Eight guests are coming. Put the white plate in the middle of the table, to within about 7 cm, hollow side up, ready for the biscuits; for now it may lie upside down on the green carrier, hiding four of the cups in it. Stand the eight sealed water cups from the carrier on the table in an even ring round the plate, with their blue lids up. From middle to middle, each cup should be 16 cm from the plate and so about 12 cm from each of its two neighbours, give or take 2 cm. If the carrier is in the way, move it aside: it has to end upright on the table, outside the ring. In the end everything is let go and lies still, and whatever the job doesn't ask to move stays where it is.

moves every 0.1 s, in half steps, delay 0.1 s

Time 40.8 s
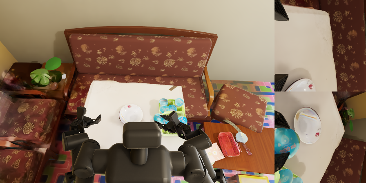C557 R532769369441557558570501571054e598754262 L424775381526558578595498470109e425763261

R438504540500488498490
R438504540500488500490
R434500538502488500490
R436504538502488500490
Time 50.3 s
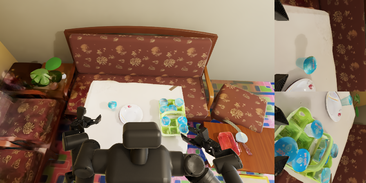C557 R583784350450557565580500560069e611710229 L424775381526558578595498470109e425763261

R518500497
R518502493
R516502493
R516502495
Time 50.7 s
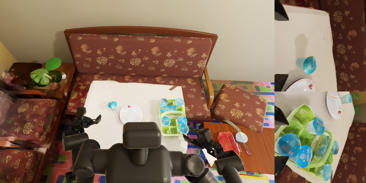C557 R586784350451556566580500560069e610710228 L424775381526558578595498470109e425763261

R516502495
R514500495500502498500
R510500495
R506500498
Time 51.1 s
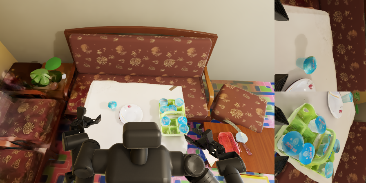C557 R589784349452557566581500559069e610710228 L424775381526558578595498470109e425763261

hold
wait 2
R489514519
R476530538
R471534542
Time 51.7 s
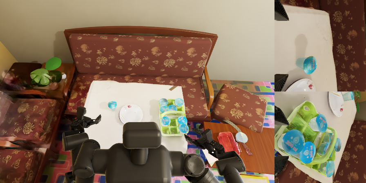C557 R587787352452557567581500558069e611712231 L424775381526558578595498470109e425763261

R472530538
R478522529500500502494
R481516523500500502494
R489508513500500500474
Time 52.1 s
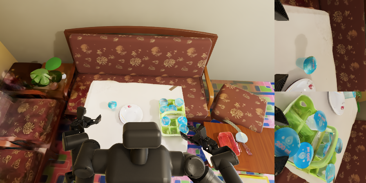C557 R583793358452557567581500559065e615716236 L424775381526558578595498470109e425763261

R494502504500500500477
R498500502500500500483
R498502500500500500488
R498502500500500500489
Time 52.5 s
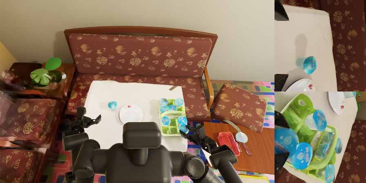C557 R582793359452557567581500559053e615716237 L424775381526558578595498470109e425763261

R498502500500500500489
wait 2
R500484500
R500466500
R498440500
R498428500
R500430502
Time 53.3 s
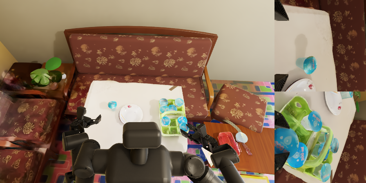C557 R582783358452557566581500558053e615714235 L424775381526558578595498470109e425763261

R500436502
R500462502
R500484502e494506496
Re496508498
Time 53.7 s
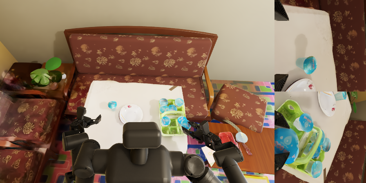C557 R583776358452558566581500558053e614711233 L424775381526558578595498470109e425763261

R496494504
R496496502
R496496502
R498496502
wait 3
R476470505500492500490
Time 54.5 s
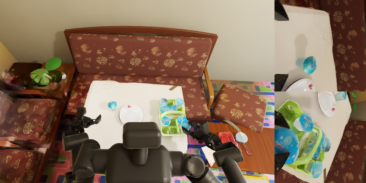C557 R583776358452557567581500558053e614712233 L424775381526558578595498470109e425763261

R452442509500484500490
R437452514502482500490
R435480516500484500490
R431498514500484500490
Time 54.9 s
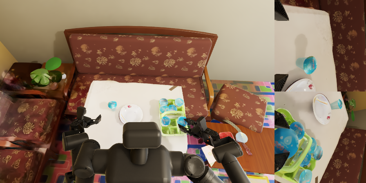C557 R571768361445557561574500567053e618711238 L424775381526558578595498470109e425763261

R429502514500484500490
R427506515500486500490
R427504515500486500490
R427506513498486500490
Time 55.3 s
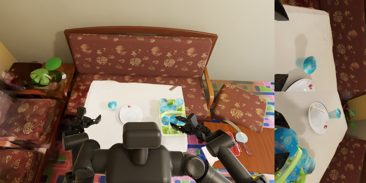C557 R557768364439557556567500574053e624711250 L424775381526558578595498470109e425763261

R427506515500486500490
R427506513500486500490e525498579
R429506510500486500490e523490585
R431506512500488500490
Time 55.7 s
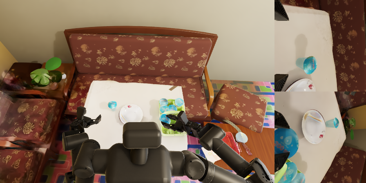C557 R542770367434557550560500580053e629708267 L424775381526558578595498470109e425763261

R429506512500488500490
R430508508498488498490
R432512506498486496490
R432514506500490496490
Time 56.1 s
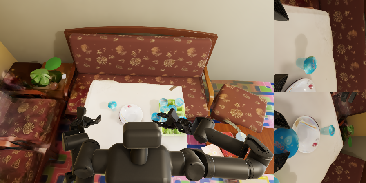C557 R527769370430556545554500584053e631697291 L424775381526558578595498470109e425763261

R432518504498492496490
R430518496496494498490
R430514502
R428512500498496500490
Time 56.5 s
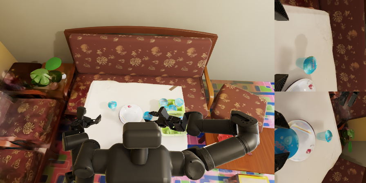C557 R513771371430557543552500585053e623685316 L424775381526558578595498470109e425763261

R426510503
R426508505
R426508503500496500490
R426508503
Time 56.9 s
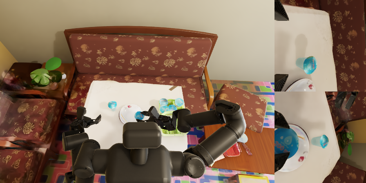C557 R499773373429557542551500586053e612685331 L424775381526558578595498470109e425763261

R426508503
R426506503500496500490
R426506503
R428506506
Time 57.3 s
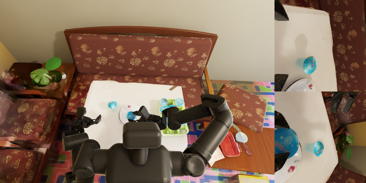C557 R484774374429557541550500587053e600687342 L424775381526558578595498470109e425763261

R428506504
R428506502500498500490
R426504503
R428506504500496502490e445526523
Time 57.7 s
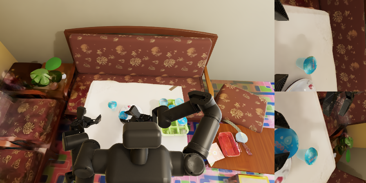C557 R470775374429558540549500587053e587691349 L424775381526558578595498470109e425763261

R430506504e447528521
R432514504
R430516502
R440530504500498500490
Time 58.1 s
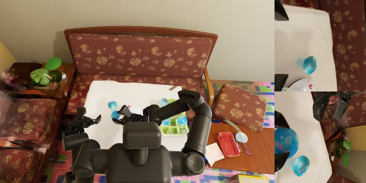C557 R457777375428557539548500588053e576696353 L424775381526558578595498470109e425763261

R448536503
R470526502e480542501
R482526499e496544496
R488534503
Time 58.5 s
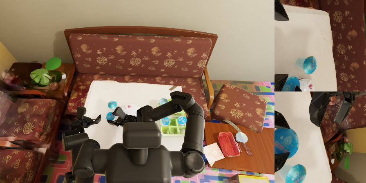C557 R449783376427557539547500588053e569702354 L424775381526558578595498470109e425763261

R492538500498498500490
R492528497
R498522500e504532494
R498520498e507534492
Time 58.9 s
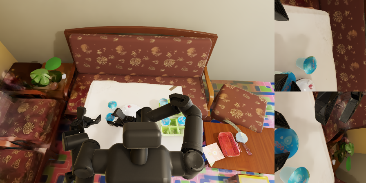C557 R448789376427557538546500589053e568707353 L424775381526558578595498470109e425763261

R500518500
R498514500
R498514502
R498516500
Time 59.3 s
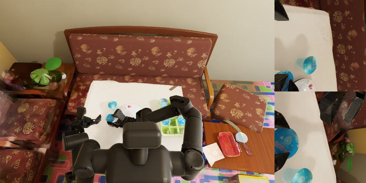C557 R448792376427557538546500589053e569711352 L424775381526558578595498470109e425763261

R500516498e507528492
R500510498500500500517e507524492
R500504500500500500517
R500502500500500500513
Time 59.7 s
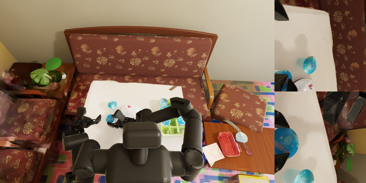C557 R448793376427557538546500589064e570714352 L424775381526558578595498470109e425763261

R500504500500500500505
hold
R502504500
hold
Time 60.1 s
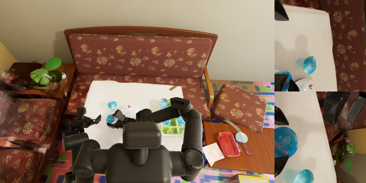C557 R448793376427557538546500589068e570713352 L424775381526558578595498470109e425763261

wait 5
R510462495498506496500
R521422491496510494500
R536418494496508496500
R554444499498508496500
